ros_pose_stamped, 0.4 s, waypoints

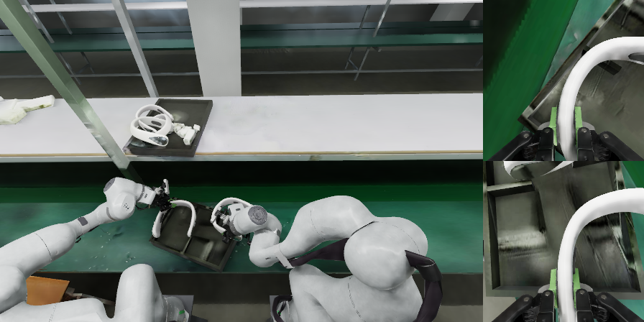R 316 33 147, 17 43 -89, 92 -40 -1, 19. L 483 336 128, 20 -52 -83, -93 -37 1, 21. Camera -46 -66 1078, 66 2 -75, 1 -100 -2
right_pose: {position: {x: 0.3159, y: 0.0332, z: 0.1470}, orientation: {x: -0.813, y: -0.531, z: -0.194, w: 0.135}}
right_gripper: {position: 0.0186}
left_pose: {position: {x: 0.4834, y: 0.3362, z: 0.1285}, orientation: {x: 0.791, y: -0.537, z: 0.240, w: 0.167}}
left_gripper: {position: 0.0209}

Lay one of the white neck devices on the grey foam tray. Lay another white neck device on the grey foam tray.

right_pose: {position: {x: 0.2855, y: 0.0829, z: 0.1570}, orientation: {x: -0.810, y: -0.528, z: -0.212, w: 0.139}}
right_gripper: {position: 0.0003}
left_pose: {position: {x: 0.4914, y: 0.3362, z: 0.1385}, orientation: {x: 0.779, y: -0.537, z: 0.265, w: 0.184}}
left_gripper: {position: 0.0002}
